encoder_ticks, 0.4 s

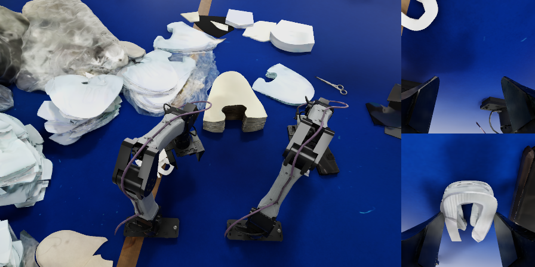R joints -31 126 99 -62 0 -30, 327 -410 38, 1 -1 -100, -2 -100 1, 67. L joints -21 96 70 -65 0 -45, 238 69 96, -1 0 -100, 39 -92 -1, 86. Camera -186 -4 969, 54 2 -84, 3 -100 -1
1694,3486,3172,1347,2052,1707,67,1806,3137,2841,1313,2050,1540,86

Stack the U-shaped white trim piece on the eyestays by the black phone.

1689,3495,3161,1351,2049,1694,45,1806,3137,2841,1313,2050,1540,87
